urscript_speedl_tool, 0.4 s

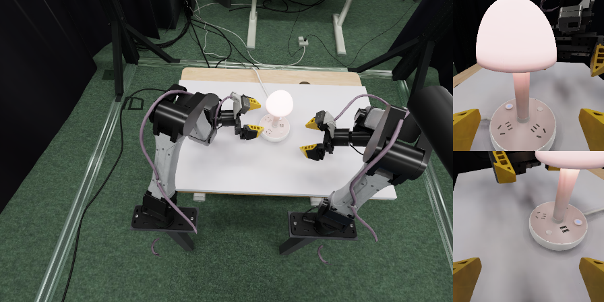R 272 732 452, -85 45 29, 34 4 94, 94. L 116 722 527, 100 2 6, 6 -2 -100, 93. Camera 824, 0 88 48, 100 0 0

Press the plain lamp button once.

speedl(in_tool([0.002, 0.000, -0.001, 0.01, -0.01, -0.01]), a=5) # right
rq_move(0) # right
speedl(in_tool([0.000, 0.000, 0.000, 0.00, 0.00, 0.00]), a=5) # left
rq_move(0) # left
